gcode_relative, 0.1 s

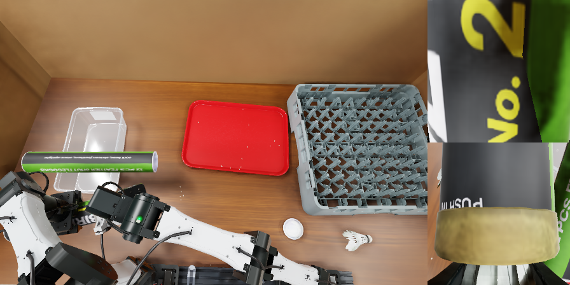R 200 269 197, 35 32 -88, 84 31 44, 41. L 162 449 134, 0 -7 -100, 98 19 -2, 68. Camera 75 54 891, 41 0 -91, 3 -100 1

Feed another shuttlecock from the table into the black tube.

T1 G91 G1 X-0.3 Y0.5 Z0.1 A0.0 B0.0 C0.0 S36.8
T2 G91 G1 X0.0 Y0.0 Z0.0 A0.0 B0.2 C-0.1 S27.5
